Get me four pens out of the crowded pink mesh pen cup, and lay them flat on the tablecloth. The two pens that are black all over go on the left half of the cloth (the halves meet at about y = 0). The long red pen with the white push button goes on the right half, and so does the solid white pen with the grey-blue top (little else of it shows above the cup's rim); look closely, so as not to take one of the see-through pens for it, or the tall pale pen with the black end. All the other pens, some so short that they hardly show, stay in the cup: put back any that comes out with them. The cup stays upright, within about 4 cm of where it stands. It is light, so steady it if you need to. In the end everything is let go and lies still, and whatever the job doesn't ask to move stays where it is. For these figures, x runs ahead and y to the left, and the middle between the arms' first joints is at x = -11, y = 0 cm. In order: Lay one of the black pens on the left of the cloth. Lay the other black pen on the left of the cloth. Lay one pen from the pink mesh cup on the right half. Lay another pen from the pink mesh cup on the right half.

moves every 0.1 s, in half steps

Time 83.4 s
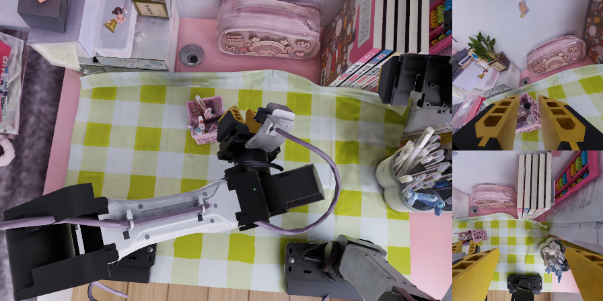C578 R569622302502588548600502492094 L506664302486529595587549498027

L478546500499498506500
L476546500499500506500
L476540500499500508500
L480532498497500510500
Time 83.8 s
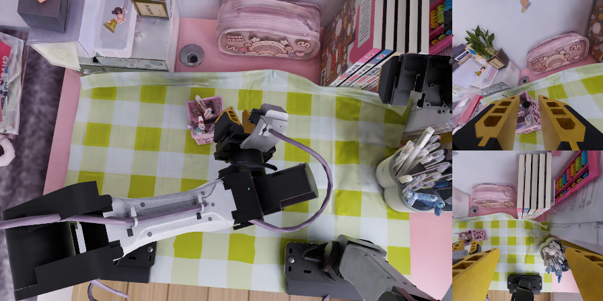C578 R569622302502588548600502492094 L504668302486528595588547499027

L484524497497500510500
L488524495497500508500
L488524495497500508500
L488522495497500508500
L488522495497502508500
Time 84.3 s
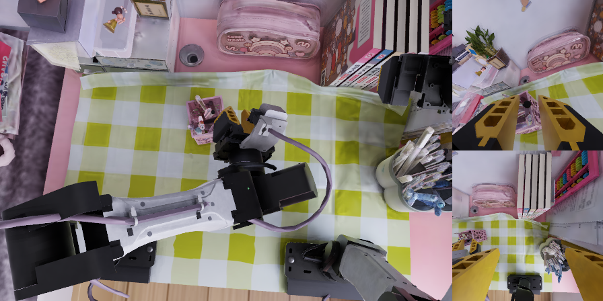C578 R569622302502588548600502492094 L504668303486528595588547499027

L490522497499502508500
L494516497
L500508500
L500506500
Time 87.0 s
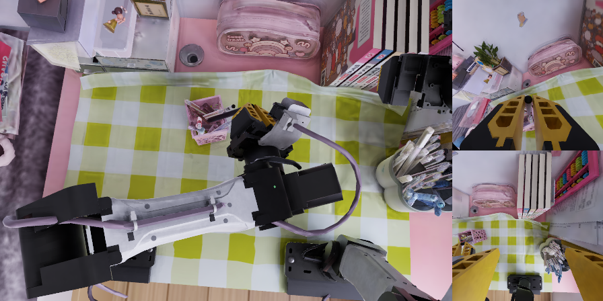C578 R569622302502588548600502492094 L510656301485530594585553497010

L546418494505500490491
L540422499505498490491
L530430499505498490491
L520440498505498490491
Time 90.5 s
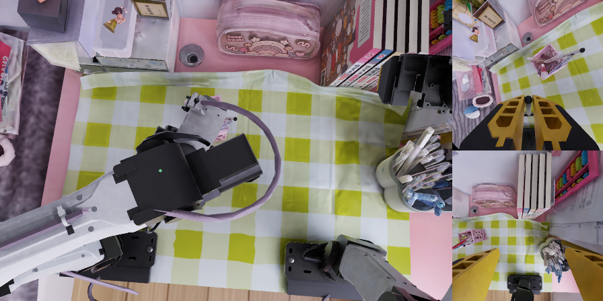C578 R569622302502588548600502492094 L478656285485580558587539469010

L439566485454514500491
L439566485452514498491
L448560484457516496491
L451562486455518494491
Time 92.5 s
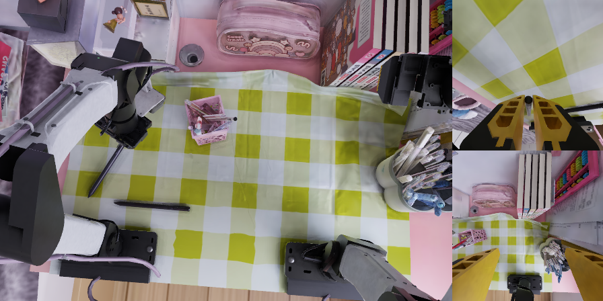C578 R569622302502588548600502492094 L447691293484598491583508445010

L508534479493500489491
L508536479493500489491
L508536479493500489491
L508538477493500489491
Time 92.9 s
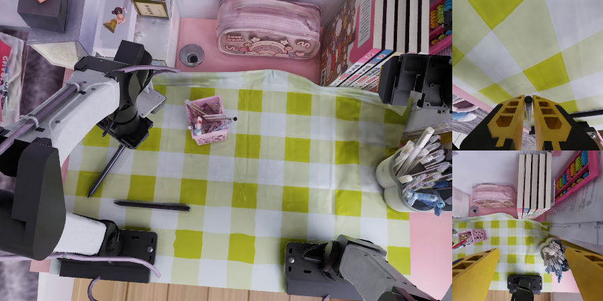C578 R569622302502588548600502492094 L447694293484598491583508445010

L508536477491498489491
L508530475491500491491
L508524475491500489491
L508518475493498489491
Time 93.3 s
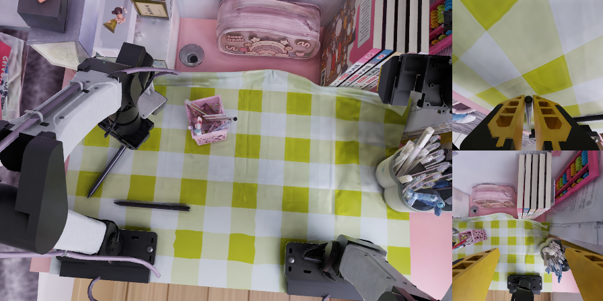C578 R569622302502588548600502492094 L447696294484598491583508445010

L508518477493498489491
L508518477493498489491
L510518477493498489491
L508512481493498491491
L507506489495498492491
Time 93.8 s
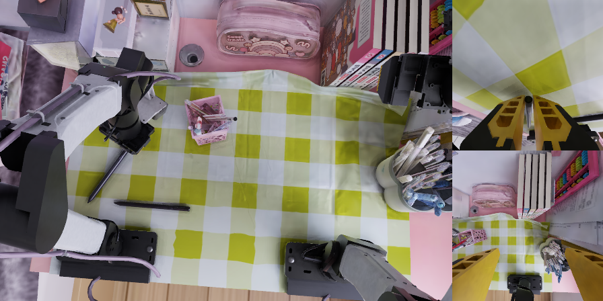C578 R569622302502588548600502492094 L447698291487598489583505444010

L506502495
L504502498
L504502498
hold
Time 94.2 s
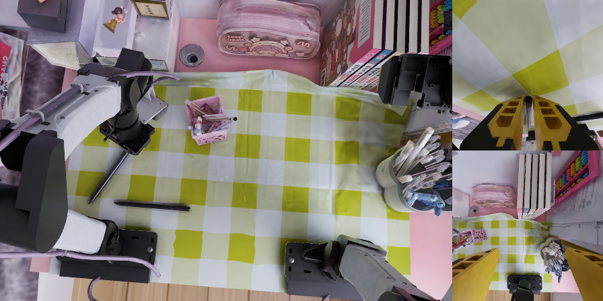C578 R569622302502588548600502492094 L448698291489599488583503445010

hold
R484506499506496501500 L500500500500500500521
R466512501510490501500 L500500500500500500521
R437516495518482502495 L498498500500500502515
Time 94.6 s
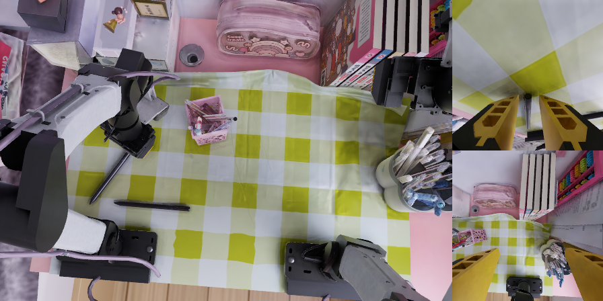C578 R566624303501586551600502496093 L448698290490599487583501445029

R421516491526480504495 L496498502
R435510488521484506500 L494498503
R433512488519484508484 L494486503506504499500
R425516494523482508484 L496474502508508495500
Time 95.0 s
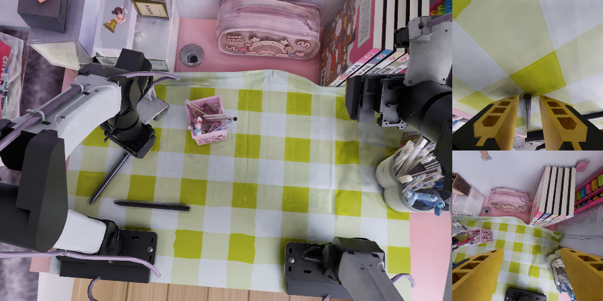C578 R556625302495579561600502506081 L448698290490599487583501445029

R427520490519484508493 L496470502509508493500
R429516486519484508487 L499448508517514488500
R427514488523484506487 L502434504517518483500
R437516489518488504494 L502436502517520483500
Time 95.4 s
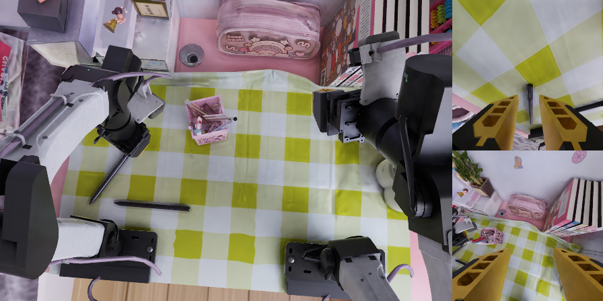C578 R540628301481569570597504523062 L447692291495600494581500442029

R439518487518488504500 L506432505518524480500
R435518490522488504500 L506424505520526478500
R443518489518490504500 L509426509522524478500
R445518489518490502500 L510418517526526476500
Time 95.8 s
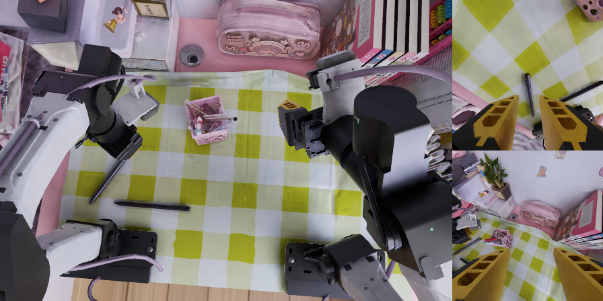C578 R528630299470559575594502535062 L447684289504600500576497435029

R439516491522490504500 L512410517528528476500
R445516491518492502500 L512418517526526478500
R447518489518492502500 L514414519528528476500
R441514493522490502500 L511410513528528476500
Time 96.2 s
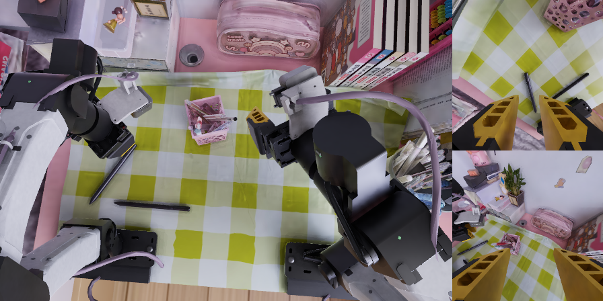C578 R517632297462549578590500544062 L447676290514599507570495428029

R449516492520490502500 L511416513526526478500
R447518491520490500500 L513410515530528475500
R441518491524488500500 L513408511530530475500
R447518491520488498500 L513414511530528477500
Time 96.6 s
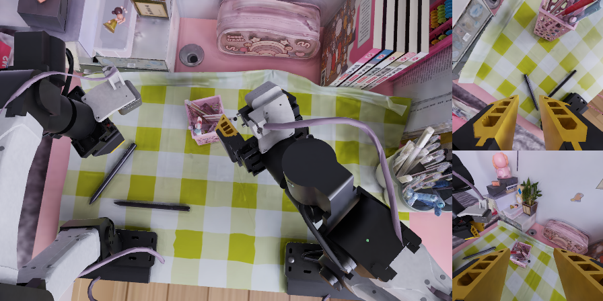C578 R503633295450534579584497554062 L446665291527595514561494421029

R445526491520488494500 L515412511532528477500
R437528493524486494500 L515412507530528477500
R443530493521486492500 L513420507528526479500
R447540493521486490500 L513428509527524482500
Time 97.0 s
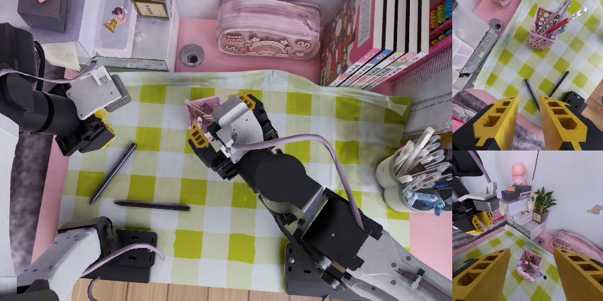C578 R492635293442523578578491561062 L447656291538591518553495416029

R445540493522486494500 L513436507525520484500
R449538492519486492500 L513444507523518488500
R470552497513490489500 L512458505517514490500
R486548501509494491500 L510468503514510495500
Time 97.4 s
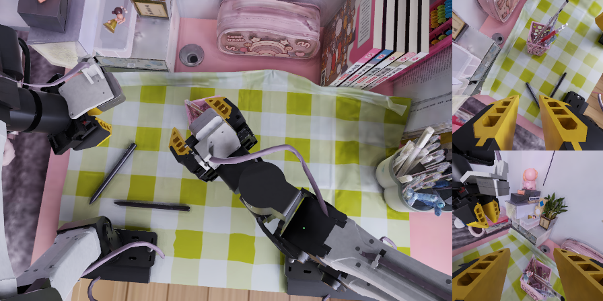C578 R484640293437515576574485565062 L447652292543588521548497412029

R492546503507494493500 L508472503512506497500
R496536502503496494500 L506474503510504497500
R498532500501496494500 L506474503510504497500
R500526502 L506474503510504497500
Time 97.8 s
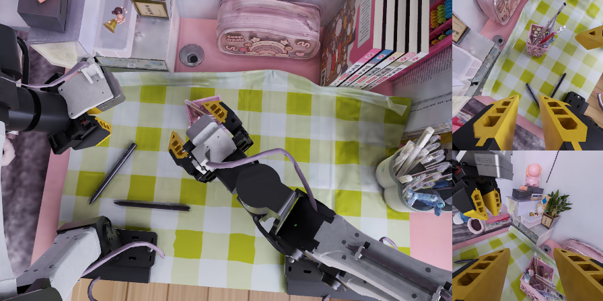C578 R483645293435515575573482566062 L447651292544587521547498412029

R502524504 L504480502508504497500
R502524504 L502488500506502497500
R505522506 L502492500
R505522506 L500494500
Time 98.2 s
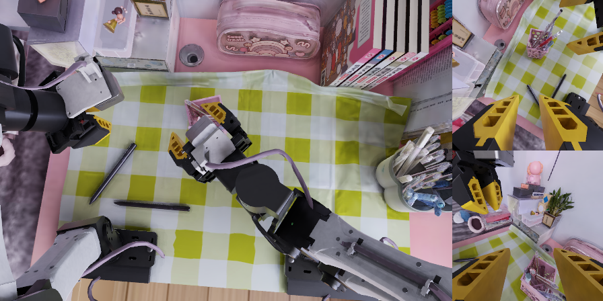C578 R483647293435514574572482567062 L448649293546586524546500411029

R506522505 L500498500
R504518504
R504514504
R504510504
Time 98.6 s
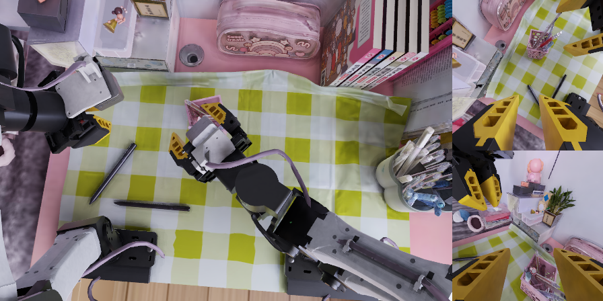C578 R483649293435515574572482567062 L448648293546586524546501411029

R506508503
R506508503
R506508503
R504506502
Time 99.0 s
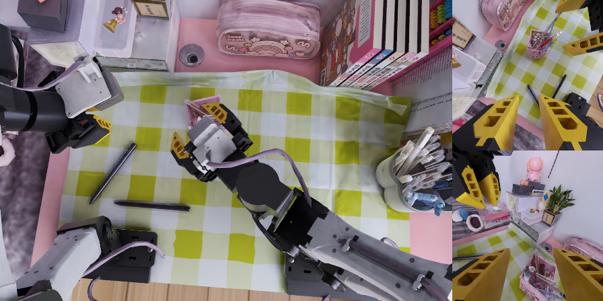C578 R483649294435515574572482567062 L448648293546586524546501411029

hold
hold
hold
hold
R502516502502500498465
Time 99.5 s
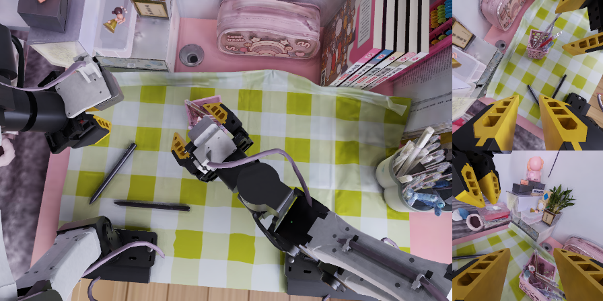C578 R483650294435514574572481567053 L448648293546586524546501411029

R504528502502500498465
R506534501502500496483
R504530502
R504524502
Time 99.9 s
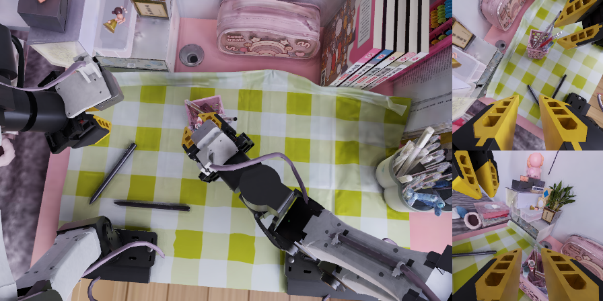C578 R484654294435514575572480566027 L448648293546586524546501411029

R502524502
R502520502
R502516502
R502514500
